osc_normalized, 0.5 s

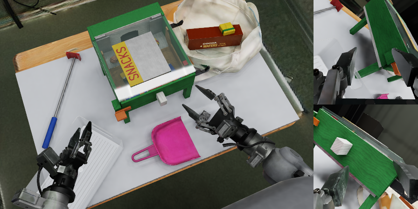R 414 -176 150, 88 47 4, 34 -68 65, 65. L 434 124 155, 82 -50 -27, -16 -67 73, 51. Camera 107 48 979, 36 -14 -92, -37 -93 0

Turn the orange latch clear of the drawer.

[-0.015, 0.083, -0.038, -0.379, -0.318, 0.260, -0.16, -0.228, -0.285, -0.007, -0.507, 0.188, -0.082, 0.17]
